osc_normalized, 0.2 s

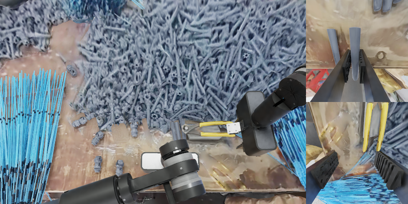R 527 -240 124, 0 0 -100, 100 1 0, 60. L 444 -32 43, 1 0 -100, 0 -100 0, 13. Camera 348 5 746, 42 1 -91, 0 -100 -1

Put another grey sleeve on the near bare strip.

[0.000, 0.000, 0.000, 0.000, 0.000, 0.000, -0.50, 0.005, 0.010, -0.016, -0.003, 0.003, 0.000, 1.00]
